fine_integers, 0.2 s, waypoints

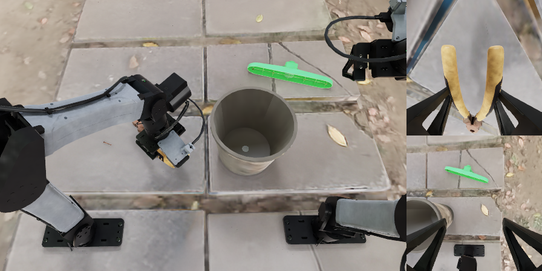R 273 -346 304, 46 2 -89, 2 -100 -1, 98. L 219 105 57, 2 -5 -100, -71 70 -5, 69. Camera -91 8 712, 46 -1 -89, -1 -100 1
27266,-34645,30375,-30353,-211,-7400,9820,21918,10511,5698,-12039,28983,-797,6854

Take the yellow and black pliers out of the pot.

27264,-34643,30378,-30352,-211,-7401,9820,21960,10330,5282,-11944,29023,-750,2766
